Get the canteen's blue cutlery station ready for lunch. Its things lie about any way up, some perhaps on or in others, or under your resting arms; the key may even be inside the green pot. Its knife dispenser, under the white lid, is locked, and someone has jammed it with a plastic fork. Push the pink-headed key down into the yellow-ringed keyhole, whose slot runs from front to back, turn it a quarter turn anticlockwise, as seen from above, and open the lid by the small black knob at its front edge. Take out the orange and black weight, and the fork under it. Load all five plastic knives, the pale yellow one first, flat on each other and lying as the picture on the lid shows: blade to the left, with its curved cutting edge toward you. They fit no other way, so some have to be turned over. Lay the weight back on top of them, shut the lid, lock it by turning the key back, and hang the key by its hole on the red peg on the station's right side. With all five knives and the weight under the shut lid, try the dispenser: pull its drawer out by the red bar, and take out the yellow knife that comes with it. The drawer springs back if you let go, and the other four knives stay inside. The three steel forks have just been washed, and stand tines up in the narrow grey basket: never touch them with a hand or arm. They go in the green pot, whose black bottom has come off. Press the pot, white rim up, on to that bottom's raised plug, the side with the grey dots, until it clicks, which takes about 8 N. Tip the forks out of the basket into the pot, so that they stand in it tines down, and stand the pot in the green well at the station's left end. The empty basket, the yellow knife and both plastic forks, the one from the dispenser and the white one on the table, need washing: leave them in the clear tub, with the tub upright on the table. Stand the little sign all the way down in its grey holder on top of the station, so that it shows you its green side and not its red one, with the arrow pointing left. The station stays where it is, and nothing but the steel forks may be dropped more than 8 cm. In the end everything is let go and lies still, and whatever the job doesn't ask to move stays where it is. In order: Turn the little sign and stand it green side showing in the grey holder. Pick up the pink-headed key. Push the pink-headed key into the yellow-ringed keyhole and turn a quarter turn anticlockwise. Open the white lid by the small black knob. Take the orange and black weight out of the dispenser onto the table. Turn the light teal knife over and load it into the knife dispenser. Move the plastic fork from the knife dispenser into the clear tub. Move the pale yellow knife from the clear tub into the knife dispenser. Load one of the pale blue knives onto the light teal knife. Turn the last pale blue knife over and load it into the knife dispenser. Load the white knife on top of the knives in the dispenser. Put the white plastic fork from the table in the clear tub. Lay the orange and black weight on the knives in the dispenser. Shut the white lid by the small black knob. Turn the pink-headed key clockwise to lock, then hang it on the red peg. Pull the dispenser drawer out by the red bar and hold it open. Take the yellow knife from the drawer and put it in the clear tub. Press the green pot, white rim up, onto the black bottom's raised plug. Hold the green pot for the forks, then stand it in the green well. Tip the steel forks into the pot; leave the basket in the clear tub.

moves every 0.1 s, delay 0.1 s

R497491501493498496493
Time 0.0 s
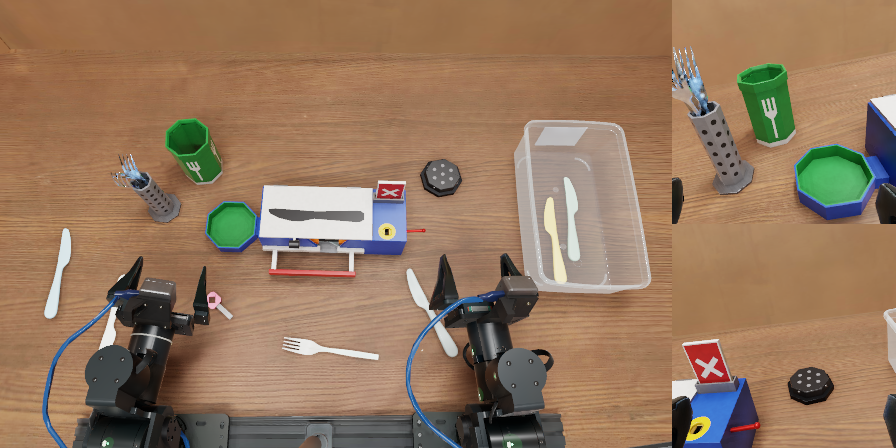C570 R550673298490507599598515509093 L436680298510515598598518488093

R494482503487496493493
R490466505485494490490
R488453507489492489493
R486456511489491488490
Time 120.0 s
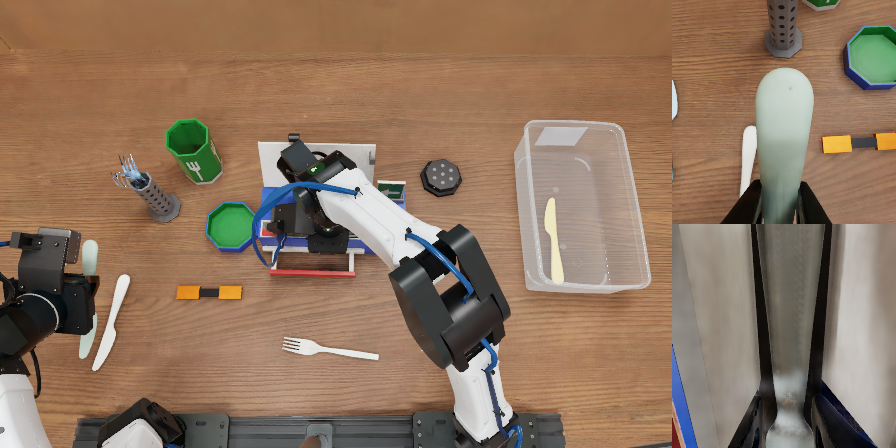C570 R495709317500600498502502600024 L412668288506582557600499492017

R499500502501500500492
R499499502500500500492
R500500501500500500493
R499500501500500500495
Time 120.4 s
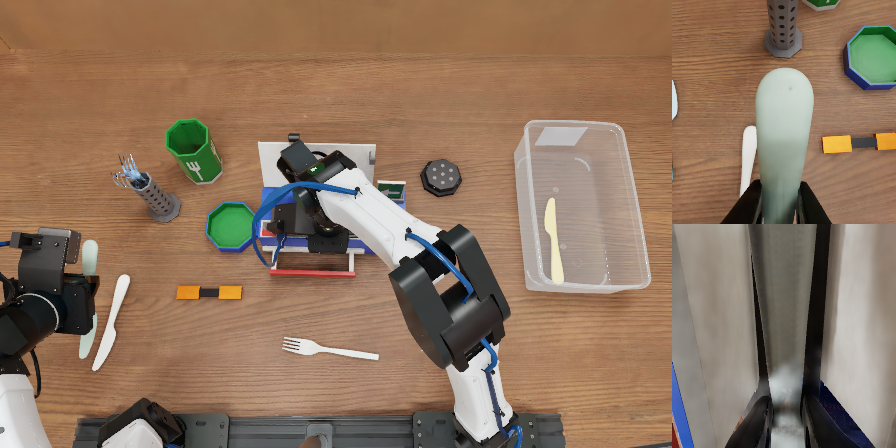C570 R495709317501600498502502600017 L412668288506582557600499492017

R500500501500500500495
R499489502500500500506
R499479502
R498465503
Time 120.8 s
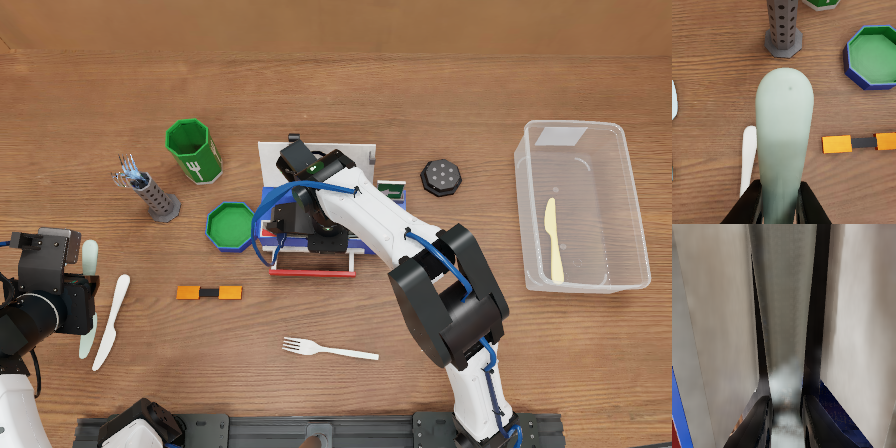C570 R495708317502600498502502600016 L412668288506582557600499492017

R497454504
R498447503503500502500
R498444502504501503500
R507451492505504503500
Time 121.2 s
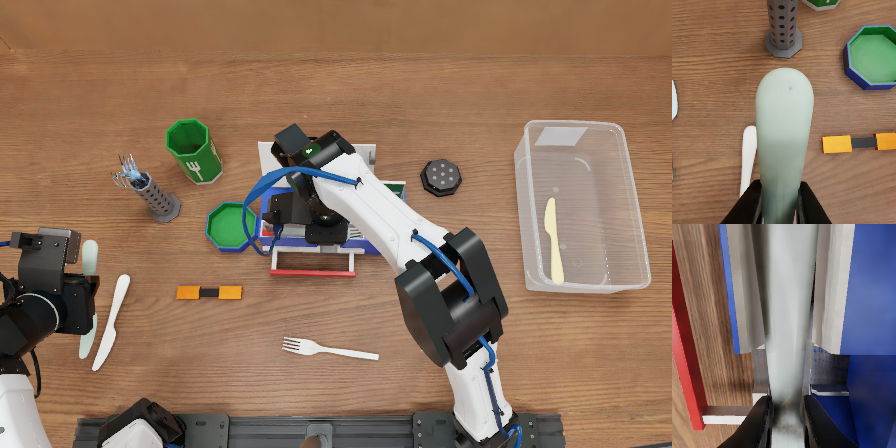C570 R495698317504600495502505600016 L412668288506582557600499492017

R514458481506507504500
R517465478506508503500
R522472473505510502500
R526480468504512501500
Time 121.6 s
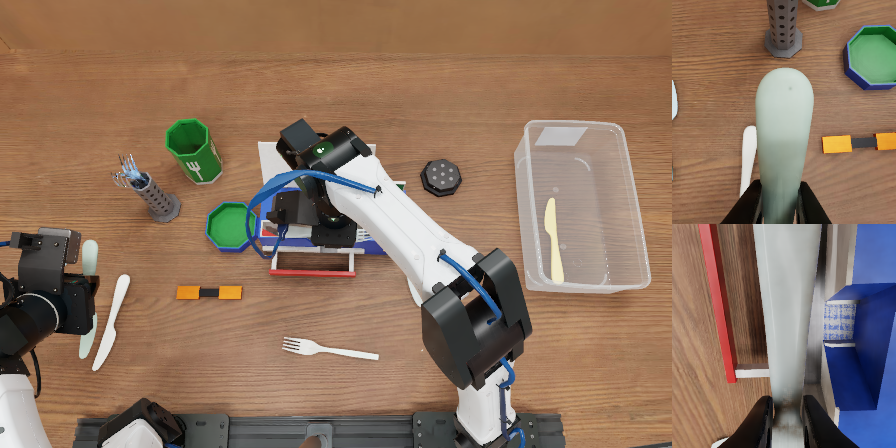C570 R499689312503600497506503600016 L412668288506582557600499492017

R529484465504513501500
R521484475505511502500
R522484477505512502500
R527487476505514501500
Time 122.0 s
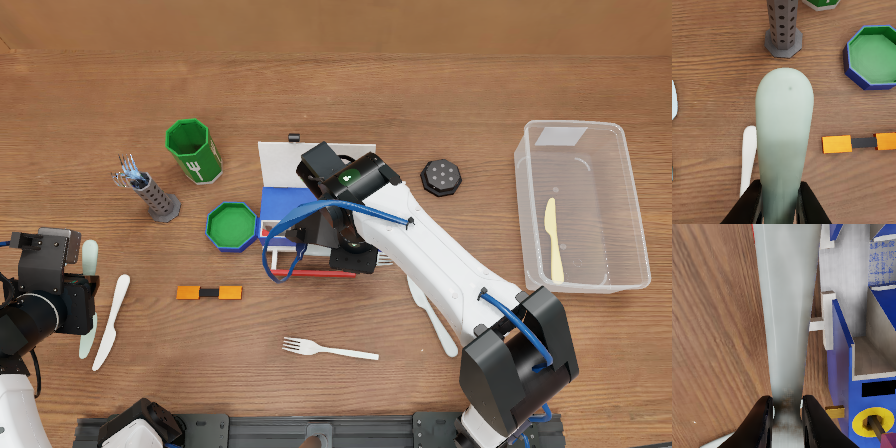C570 R507686303504600498515502599016 L412668288506582557600499492017

R534487471505516501500
R525487480505512502500
R528488484506514501500
R534492483505516500500
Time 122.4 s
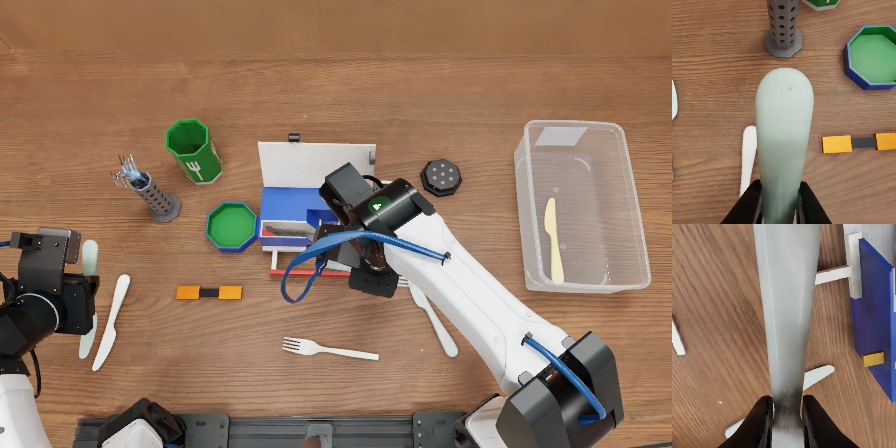C570 R515684295504600500525499597016 L412668288506582557600499492017

R541492480505518500500
R530491486505514501500
R532492488504514500500
R538495487503516499500
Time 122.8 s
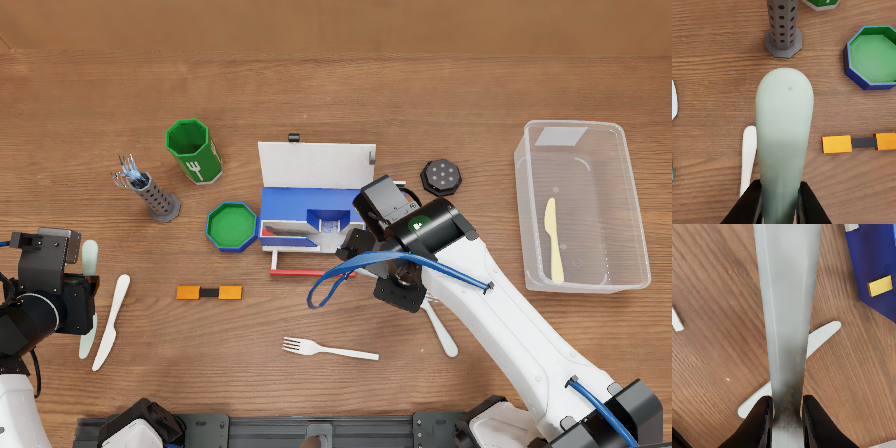C570 R525683291505600502538496592016 L412668288506582557600499492017

R545495486504518499500
R546493489505519499500
R546494492505518498500
R544496493504517498500
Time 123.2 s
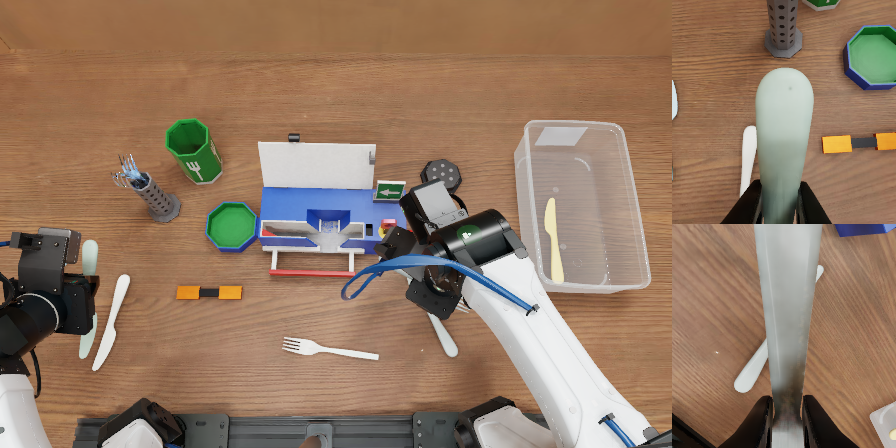C570 R538682289507600504555493583016 L412668288506582557600499492017

R544498494503517498500
R545498495503516498500
R543498496503515497500
R542498498503514497500
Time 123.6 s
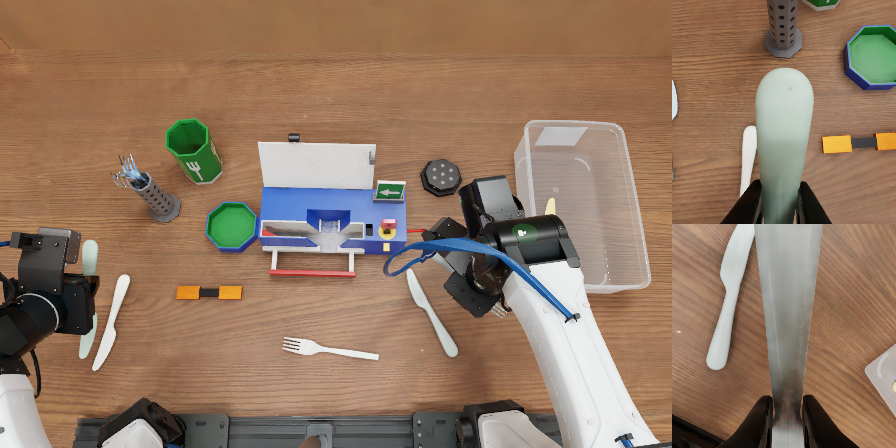C570 R553681290510599504571490570016 L412668288506582557600499492017

R542497500504514497500
R542497502504514497500
R541498506504514497500
R541498511504514497500
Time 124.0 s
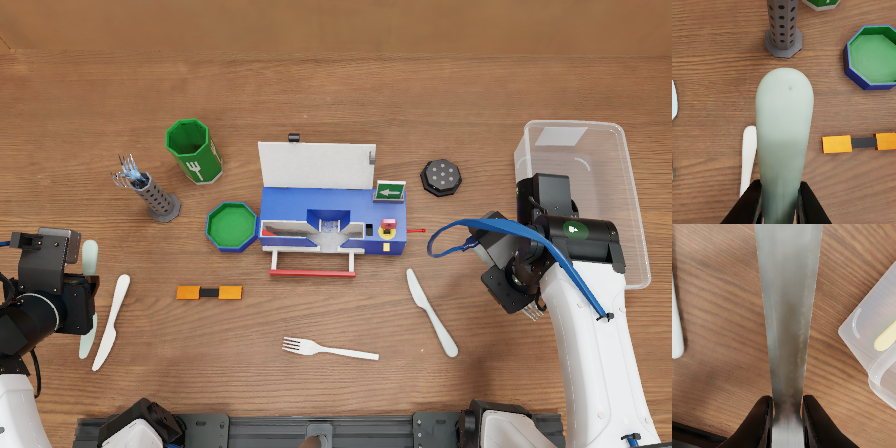C570 R567682291513599503582488555016 L412668288506582557600499492017

R541495515504514497500
R541492519505514496500
R540492523506514496500
R540492524506514495500
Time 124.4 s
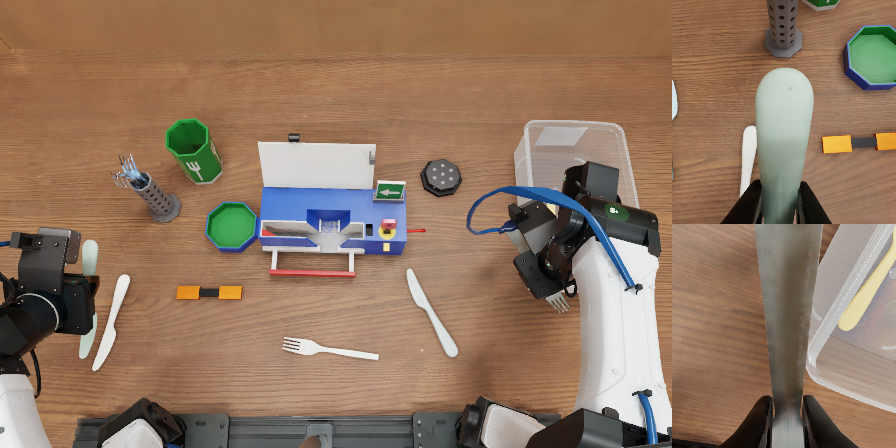C570 R580683295515599501590486541016 L412668288506582557600499492017

R529492517505510496500
R527492519505511496500
R530491524505512496500
R535492530506515496500
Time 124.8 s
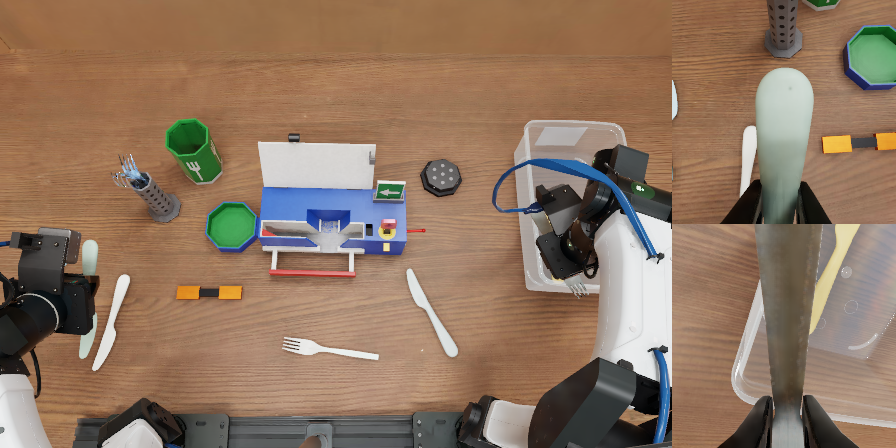C570 R589684302518598500593483532016 L412668288506582557600499492017

R527493521505512496500
R525492522505512496500
R527491527505512496500
R531492533505514496500
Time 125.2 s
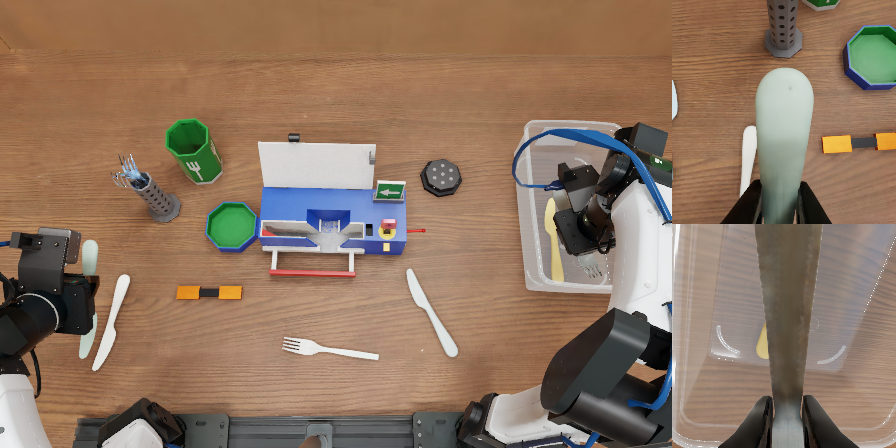C570 R598684311520598500596481522016 L412668288506582557600499492017

R523494522504512497500
R522493522504512497500
R524491526504512497500
R529492534504513496500
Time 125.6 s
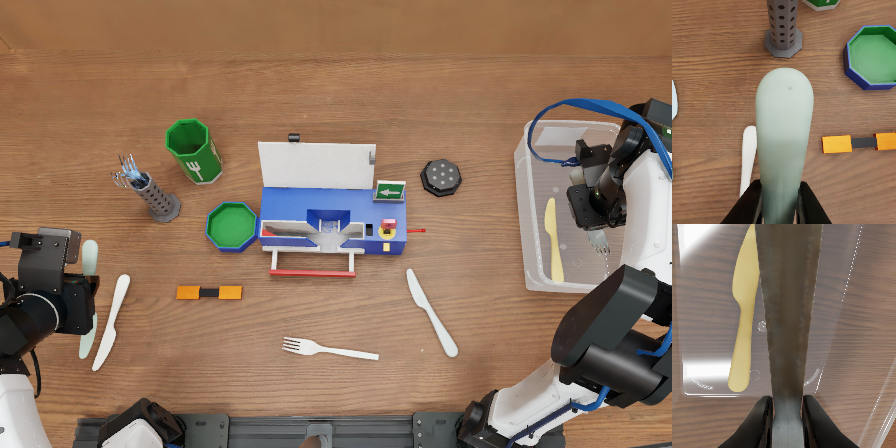C570 R605685320521598499597479512016 L412668288506582557600499492017

R522494523503511497500
R520503521504511497500
R521508521504511496500
R518507517503509497500
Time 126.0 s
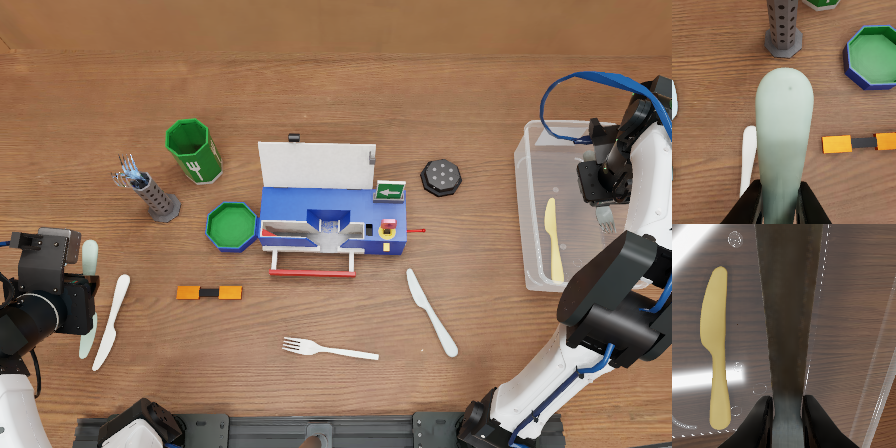C570 R611688330523597498597478504016 L412668288506582557600499492017

R513517509503507497500
R509522504504505497500
R506525498502504498500
R502530491499504500500
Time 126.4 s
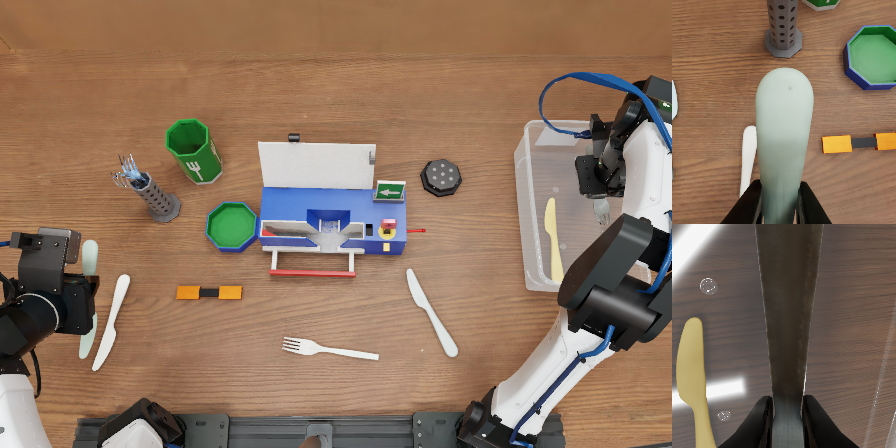C570 R614696335525597501597475500016 L412668288506582557600499492017

R502528493499504500500
R502527492499504500500
R502523492499503500500
R502513492499503500500
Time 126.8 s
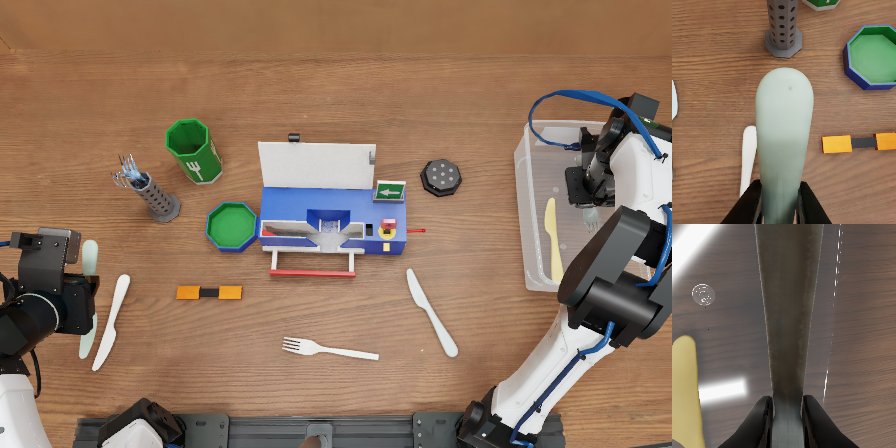C570 R614705335525597501597475499016 L412668288506582557600499492017

R502510493499503500500
R502509494500503499500
R502511494500503500500
R502512492499503500500
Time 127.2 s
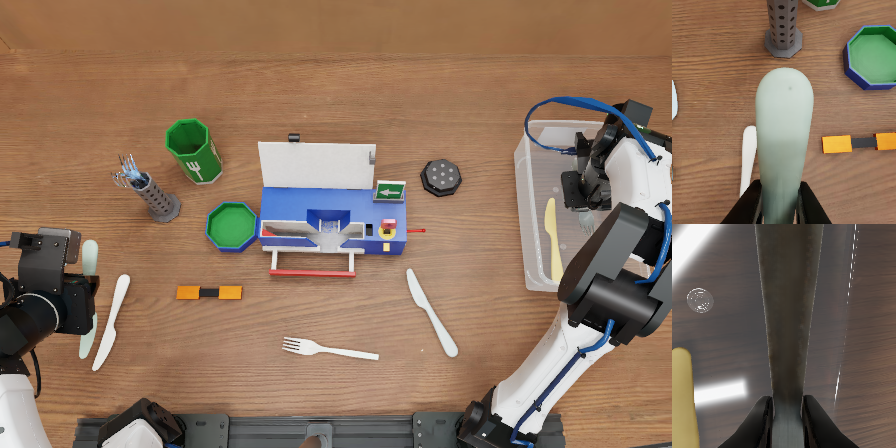C570 R614709335525597501597475499016 L412668288506582557600499492017

R502511493499503500500
R502510493500503500500
R502510493500503500500
R502507493500503500500
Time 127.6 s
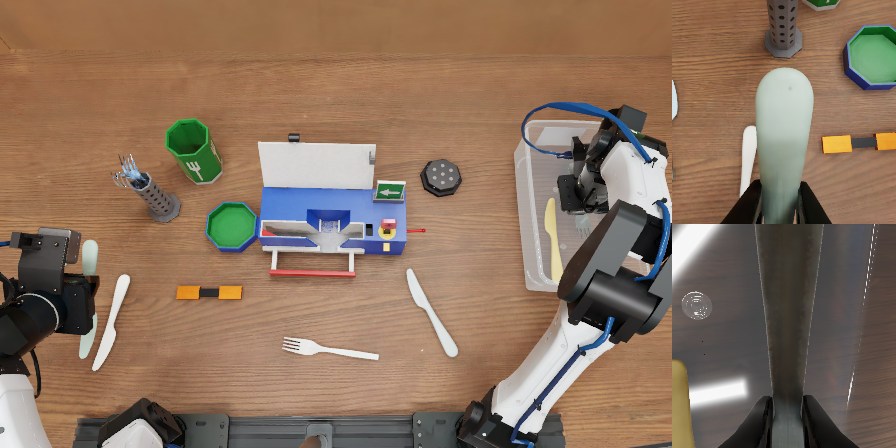C570 R614712335525597500597475499016 L412668288506582557600499492017

R502505493499503500500
R502502494499503500500
R502501494500503500500
R502500494500503499500
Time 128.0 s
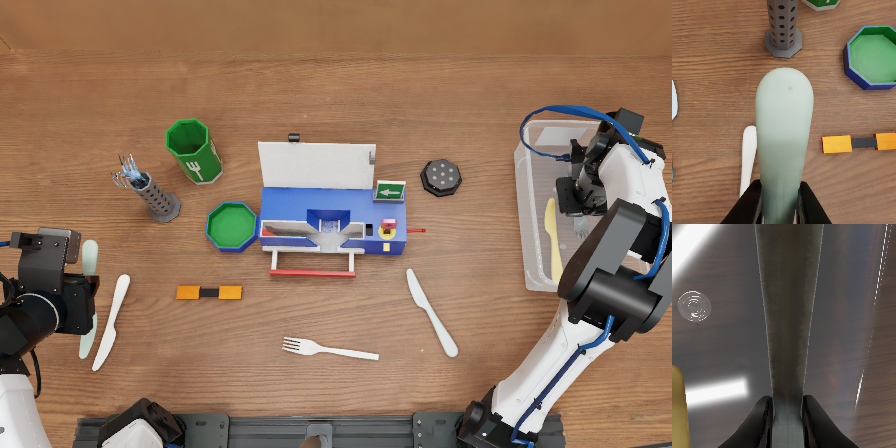C570 R614713334525597500597475499016 L412668288506582557600499492017

R502499495500503499500
R502498496
R502498496
R502498496
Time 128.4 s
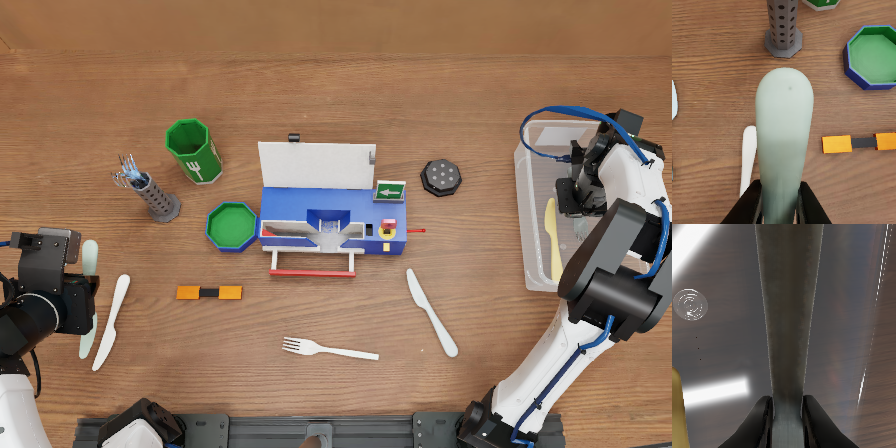C570 R614714334525597499597475498016 L412668288506582557600499492017

R501498496
R501498496
R501498497
R500498499
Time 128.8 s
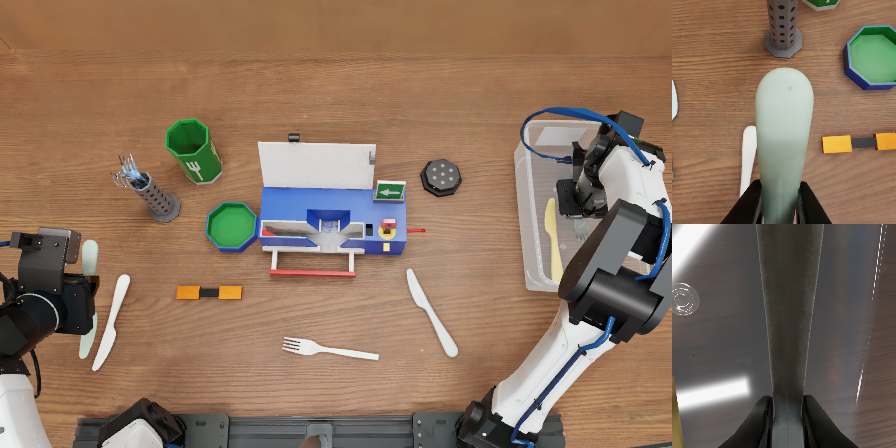C570 R615714333525597499597475496016 L412668288506582557600499492017

R500498500
R499498501
R500498501
R500498501
R500498501
R500498501
R500498501
R500498501
R500498501501500500515
R500498501501500500515
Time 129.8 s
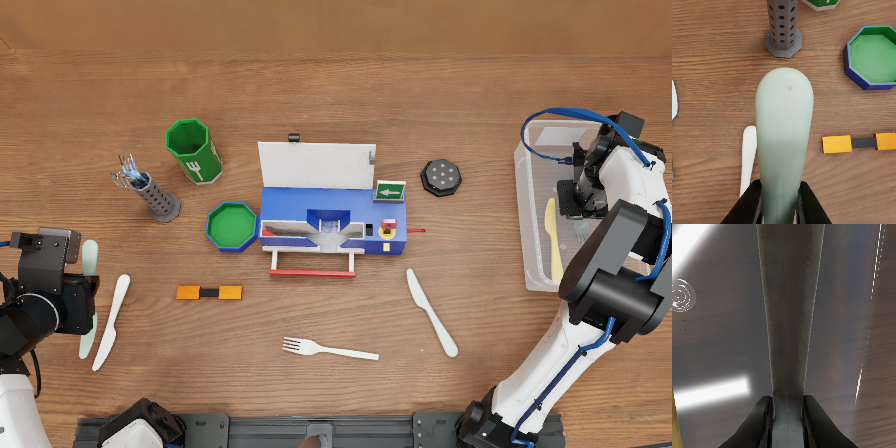C570 R615714333525597499597475496018 L412668288506582557600499492017

R499499501501499501509
R497500502
R497500502
R497500502
R498485501
R498470501
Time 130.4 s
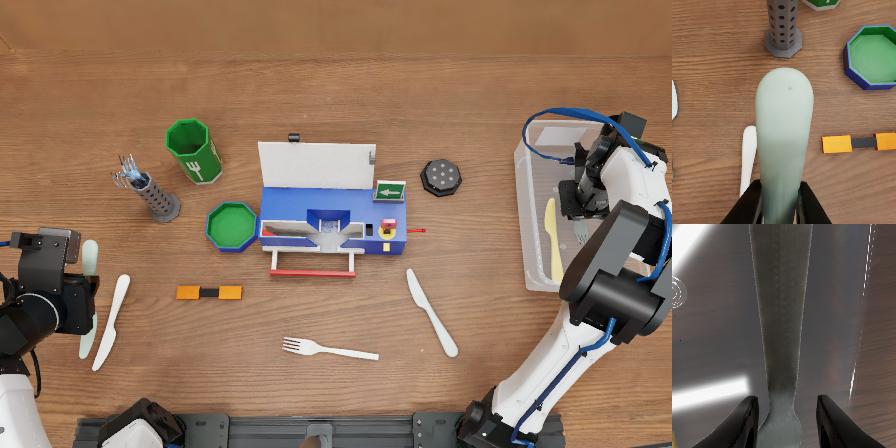C570 R615714332525597498597474496030 L412668288506582557600499492017

R492461495502499503500
R490455496506500505500
R485459490507500508500
R481469483506499511500
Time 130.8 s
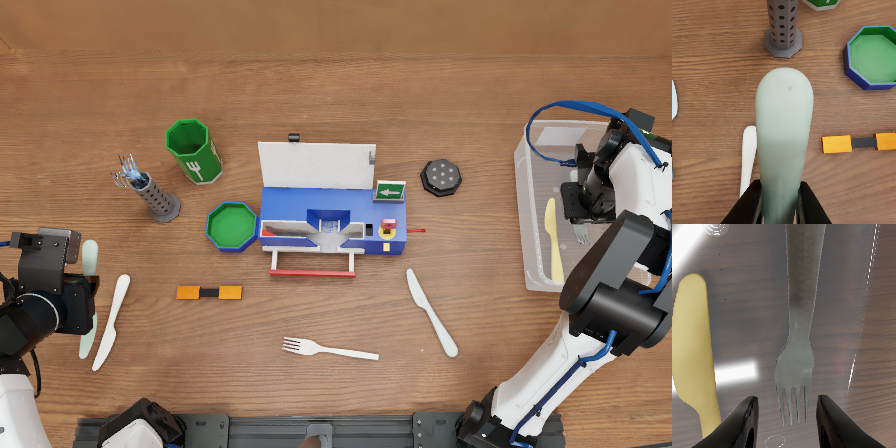C570 R611704327519598495598481497030 L412668288506582557600499492017

R479482479504499512500
R477490478502499513500
R479493482502499512500
R481494486503499510500
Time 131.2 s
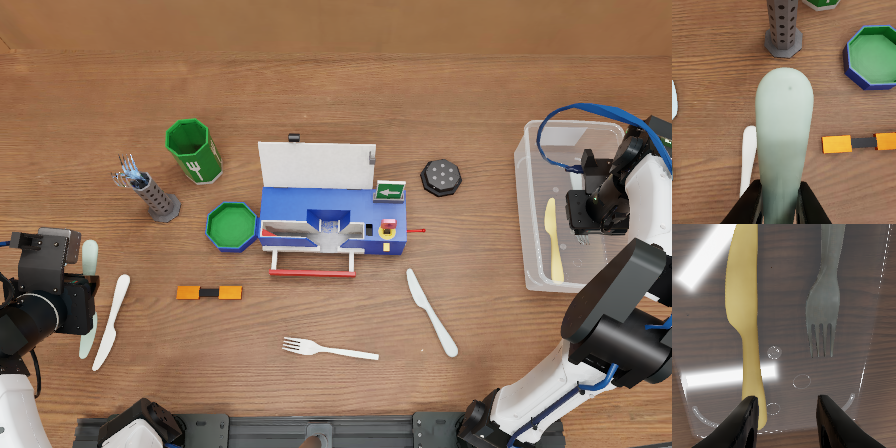C570 R605698319508600497600492497030 L412668288506582557600499492017

R485494490503499508500
R491500495502499506500
R496506499502499504500
R498509500
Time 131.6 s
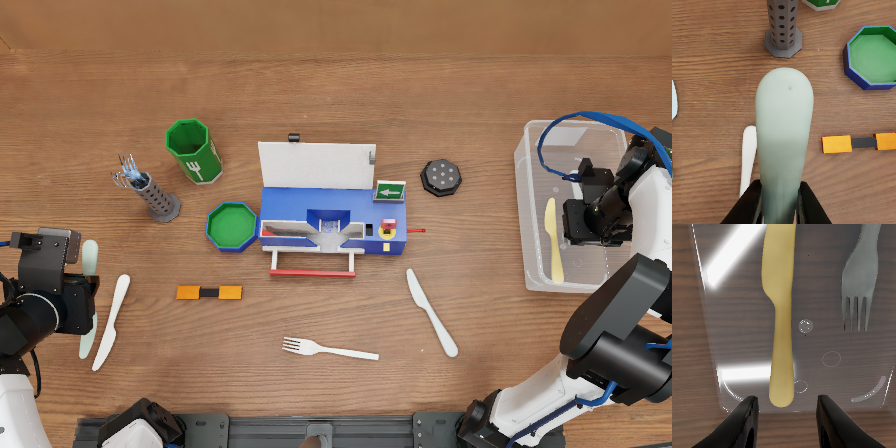C570 R600697314500600498600500497030 L412668288506582557600499492017

R499509502
R500509504
R501509503
R501510503
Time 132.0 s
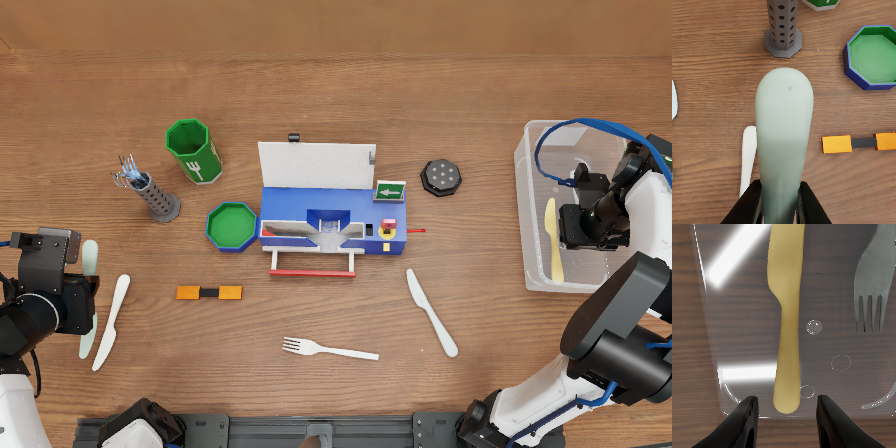C570 R600699314499600498600501497030 L412668288506582557600499492017

R501508503
R501505503
R501504503
R501504503
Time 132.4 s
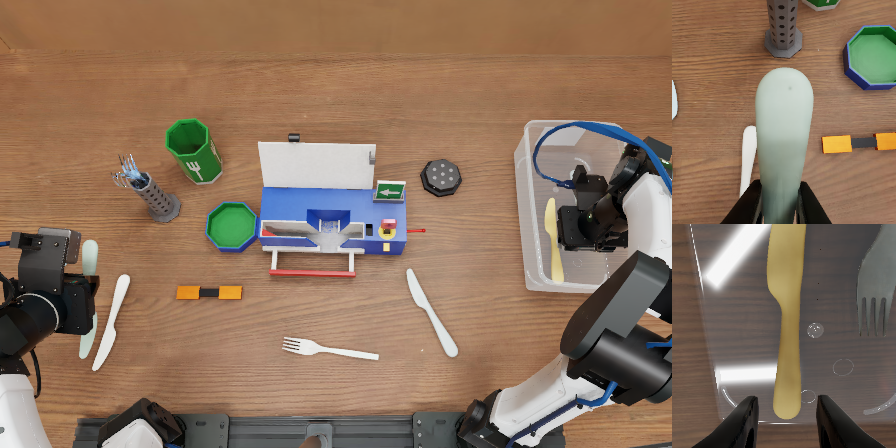C570 R600701314499600499600501497030 L412668288506582557600499492017

R501504503
R501504503
R501504502
R501504501
R501504501
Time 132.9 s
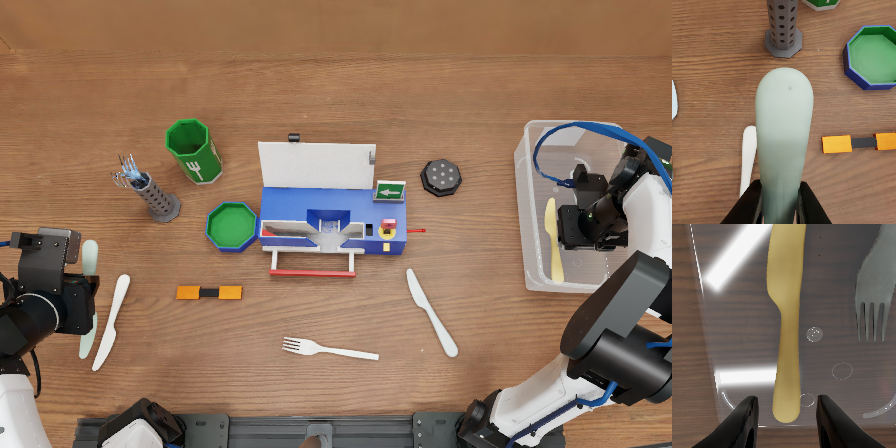C570 R600701314499600500600501498030 L412668288506582557600499492017

R500504501
R500503501
R500502500
hold
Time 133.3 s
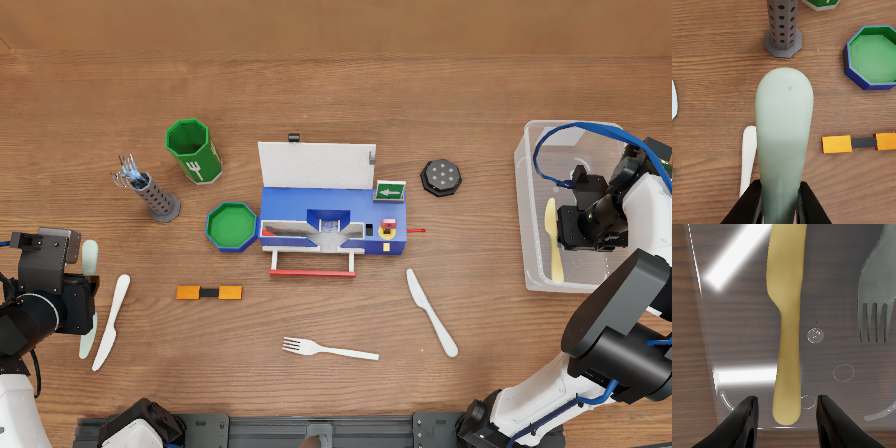C570 R600701314498600499600502498030 L412668288506582557600499492017

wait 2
R500511499
R501520498499500500500
R498521494
R497521492496501501500
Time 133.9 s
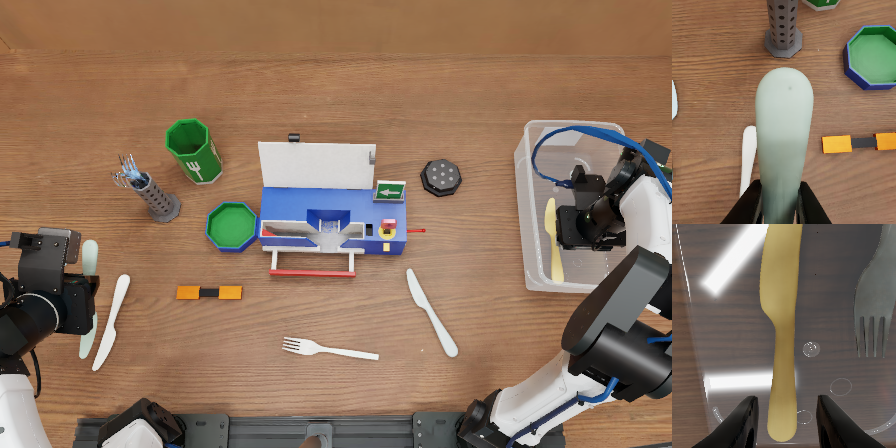C570 R601705315499600501600501498030 L412668288506582557600499492017

R498517494
R499516494
R499514493
R499512494
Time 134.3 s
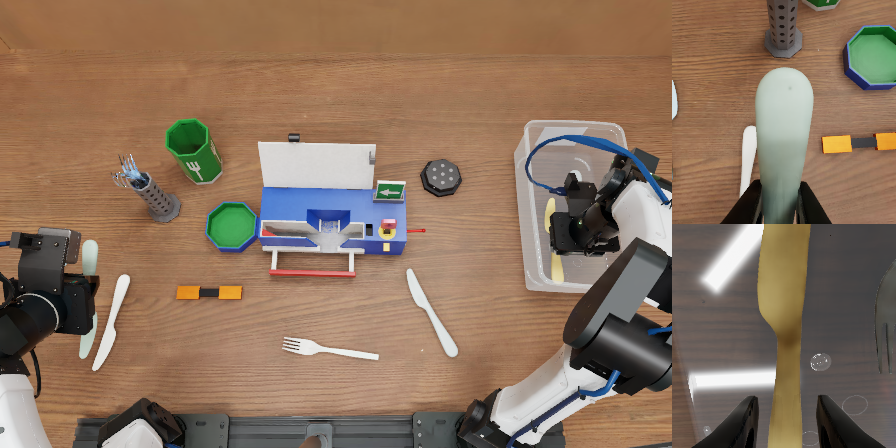C570 R600710315499600500600501498030 L412668288506582557600499492017

R499511494
R499511495
R499512494
R499511495
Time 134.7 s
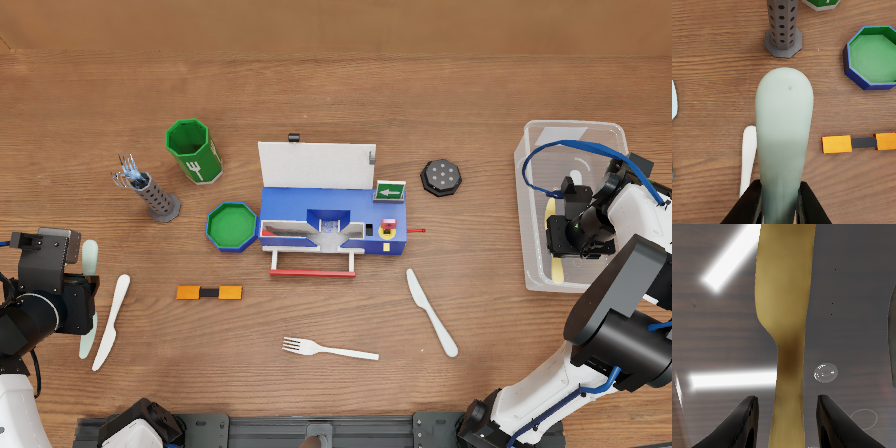C570 R600713315499600500600501498030 L412668288506582557600499492017

R499508494
R499505495
R499503495
R500503495
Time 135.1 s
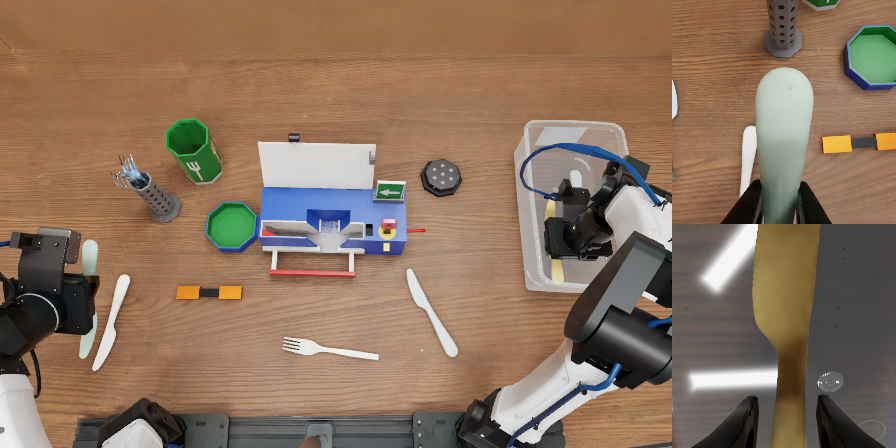C570 R600715314498600500600502498030 L412668288506582557600499492017

R500503495
R500503495
R500503495
R499503496
R499503496
R499503496
R499502496
R499502496
R499502496
R499502496498501500494
R499502496499501500494
R499502496499500500489
R499502496498500500489
R499503496498500500489
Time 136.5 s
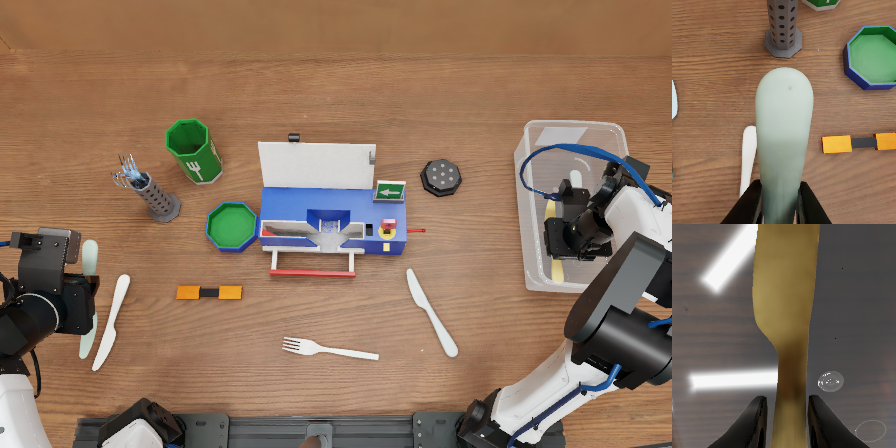C570 R600715314498600500600502497020 L412668288506582557600499492017

R499503496498500500491
R499502496498500500494
R499503496498500500494
R499481497499500500504
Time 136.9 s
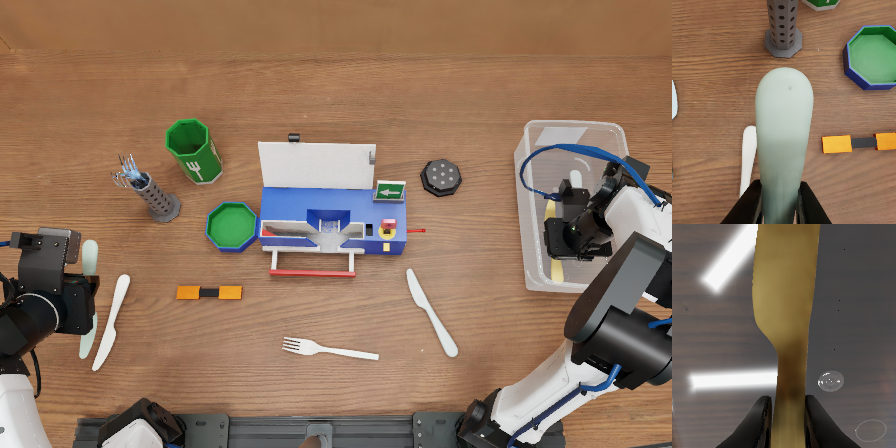C570 R600715314498600500600502497017 L412668288506582557600499492017

R500460498
R502439503
R510421519509500496500
R513433525513500493500
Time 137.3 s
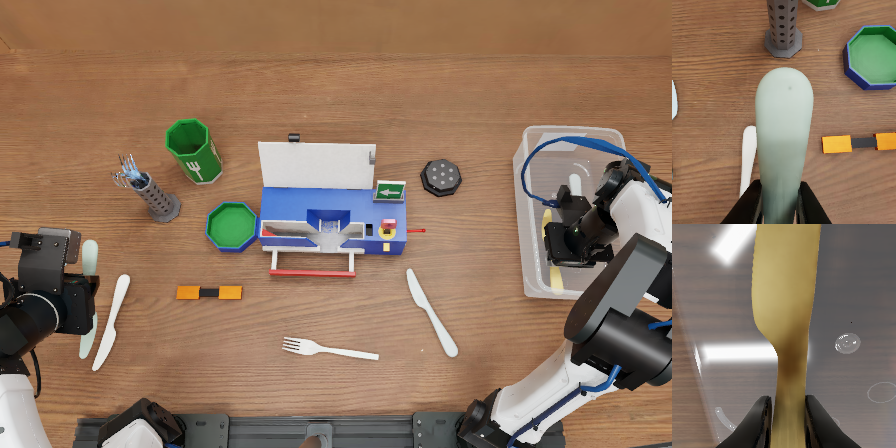C570 R597708309493599488600507497017 L412668288506582557600499492017

R509431524514498493500
R502429517511497494500
R491419518513492492500
R483413520516488489500
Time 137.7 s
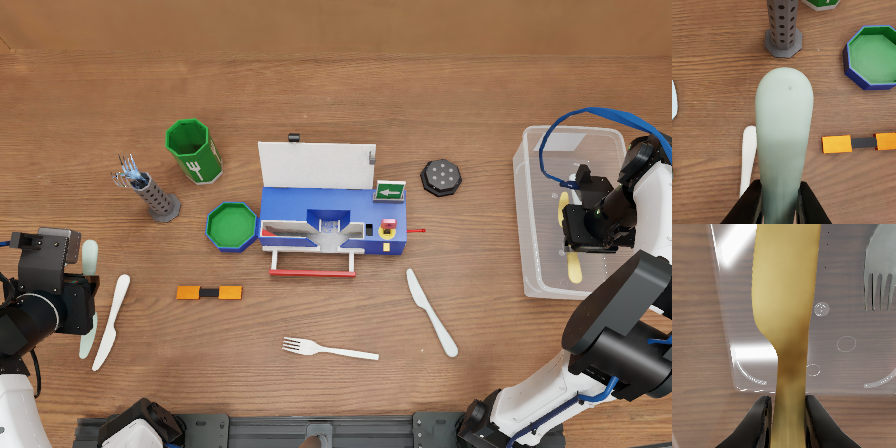C570 R598693310494599490600505497017 L412668288506582557600499492017

R484431518515489490500
R481435516515487490500
R476434511513486490500
R466428512514481489500
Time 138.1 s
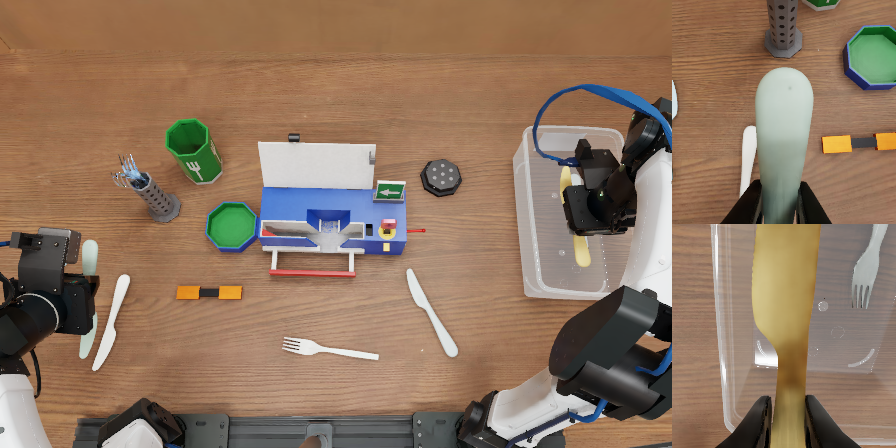C570 R591677312501600496600499508017 L412668288506582557600499492017

R462423513517480487500
R460429511518479487500
R458437509517478487500
R459447506516478487500
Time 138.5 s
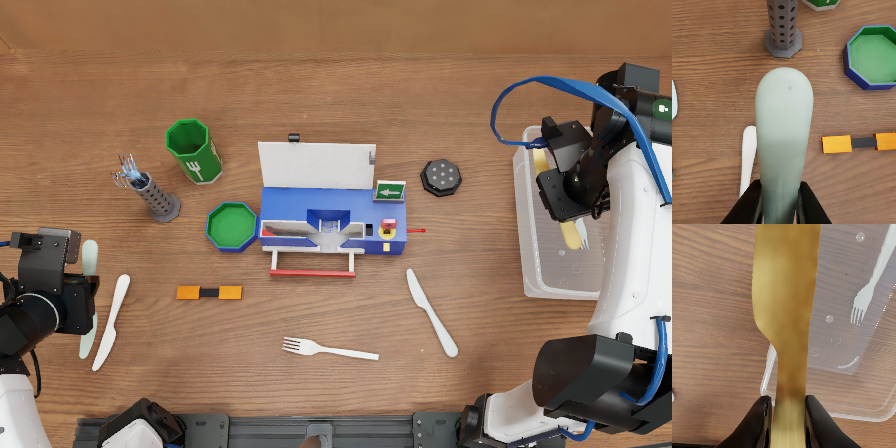C570 R578661314511599506595488529017 L412668288506582557600499492017

R460454505515479488500
R471461503513485490500
R471465503514485490500
R467467504515483490500
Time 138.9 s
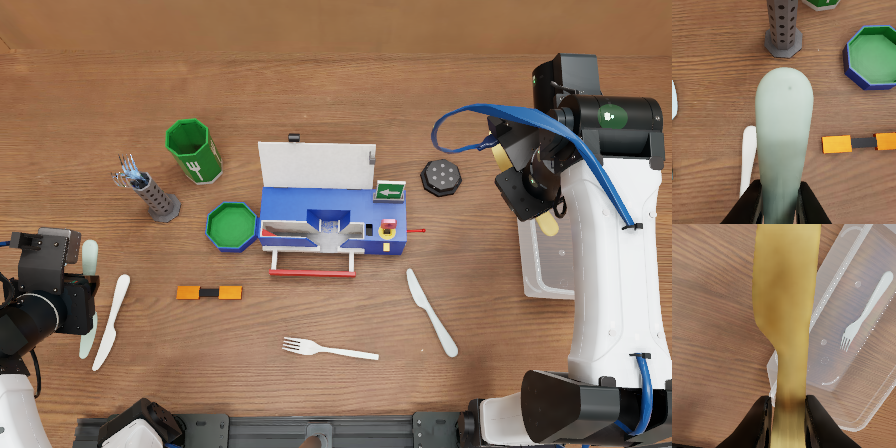C570 R565654315519597515585476547017 L412668288506582557600499492017

R472469502514486492500
R471475499512485492500
R468480500511484491500
R473482499510486493500
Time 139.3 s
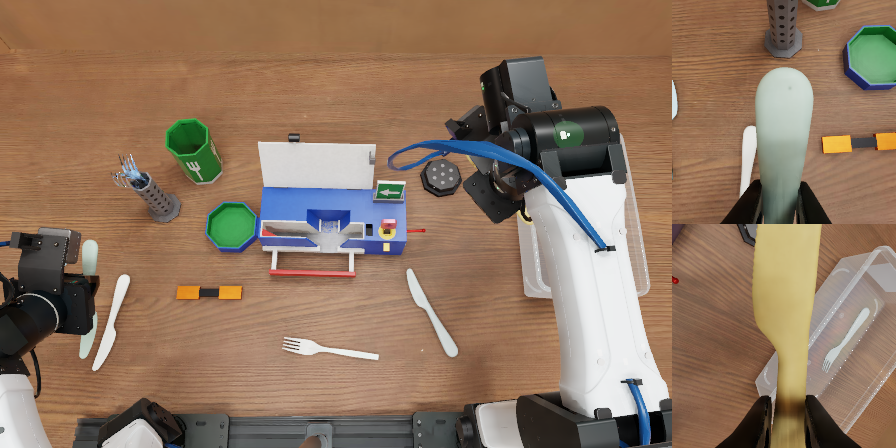C570 R554650317523593527574465558017 L412668288506582557600499492017

R472482499511485493500
R469481500512484492500
R473481499511486494500
R472484499511485493500
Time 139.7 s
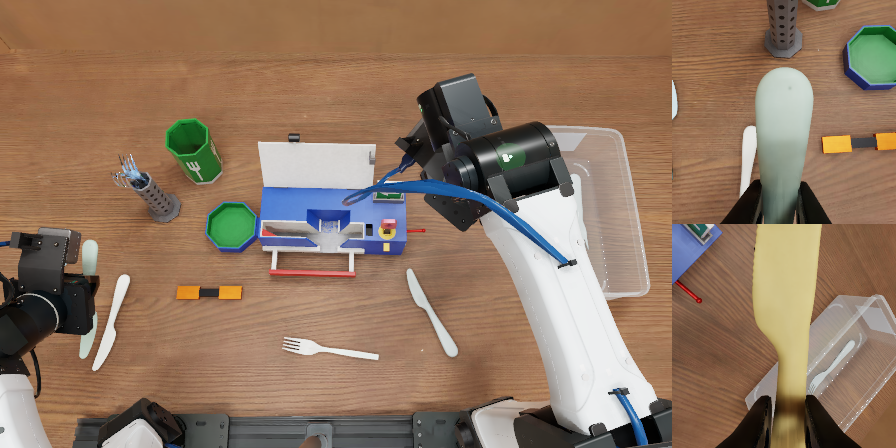C570 R543650317525590536560456567017 L412668288506582557600499492017

R469486500512484492500
R473485498510486494500
R474489498510486494500
R471492501511485493500
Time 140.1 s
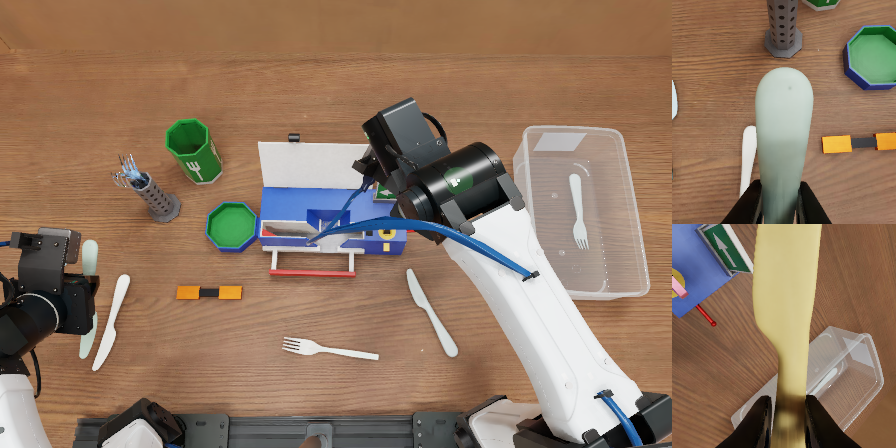C570 R533652317526585545545448573017 L412668288506582557600499492017

R473493499510485494500
R474496499509486494500
R473500500510485494500
R473500499510486494500
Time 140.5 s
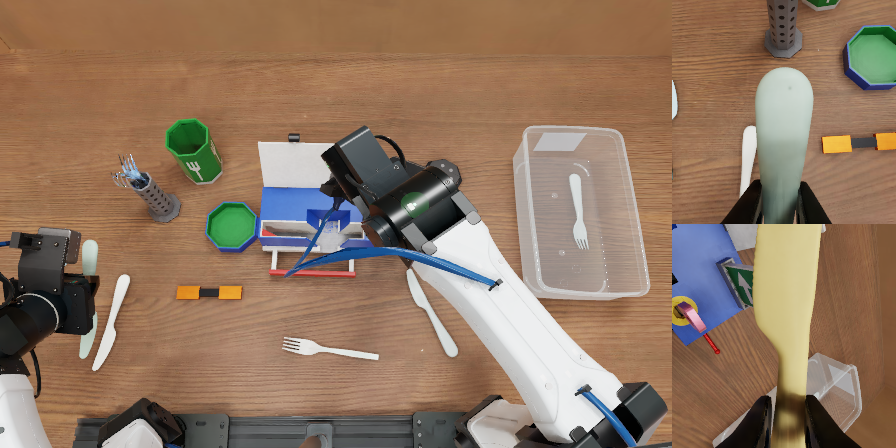C570 R523657318524581554530441575017 L412668288506582557600499492017

R475504499509486494500
R475506500509486494500
R475509500508486494500
R476512500507487494500
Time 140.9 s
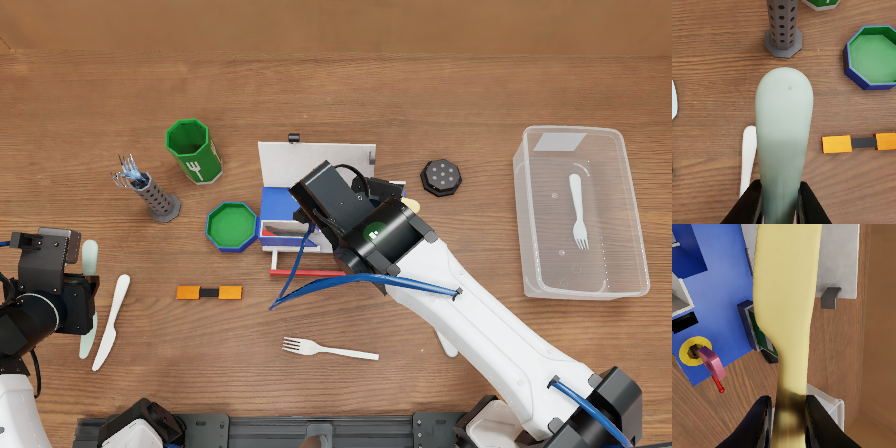C570 R513666318521576562515435574017 L412668288506582557600499492017

R476516501507488494500
R475521501506488494500
R482514500504491494500
R483513500504491494500
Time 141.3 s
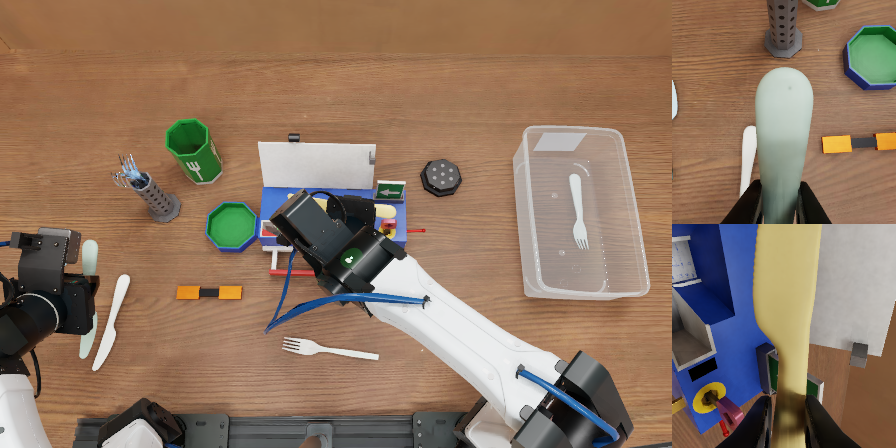C570 R507674318517571568504430572017 L412668288506582557600499492017

R481511503505491496500
R480513502505491496500
R483513500503492496500
R486506501503494497500
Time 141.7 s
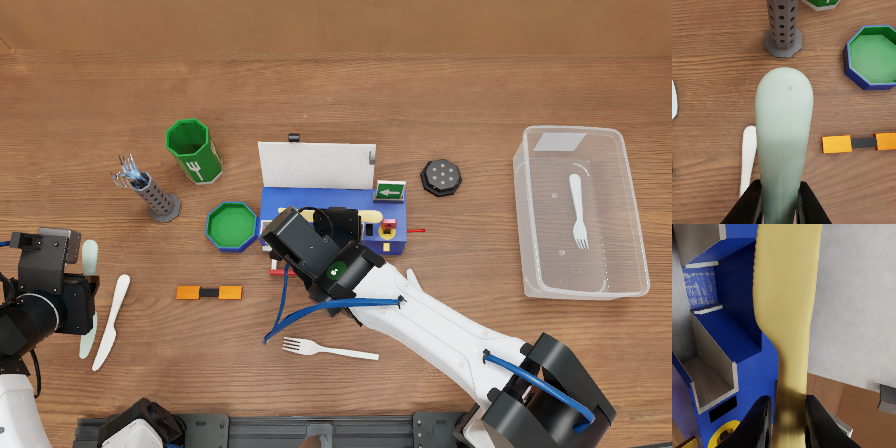C570 R502684318515569571494429570017 L412668288506582557600499492017

R488501501503496499500
R489499501503497500500
R489499500503497500500
R489499501503497501500
